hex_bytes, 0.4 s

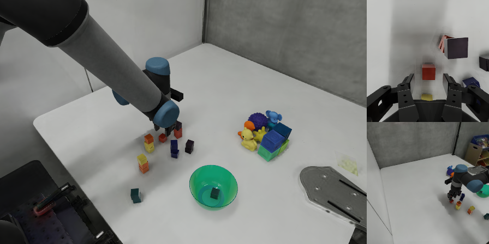R -77 645 643, 0 100 0, 80 0 -60, 47. Camera 707, 1 68 73, 100 -1 0

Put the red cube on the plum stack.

8068049197FF80382073A
